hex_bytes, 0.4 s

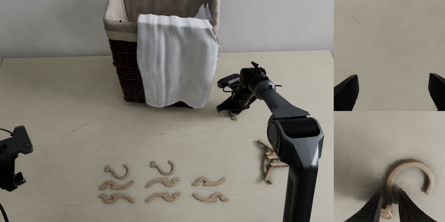R 257 840 456, 0 100 0, 93 0 36, 19. L -424 731 207, -2 100 2, 54 2 -84, 79. Camera 855, 1 88 48, 100 -1 0

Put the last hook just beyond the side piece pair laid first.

7FF7FF7F580D7DB80AF41800800800800800800325
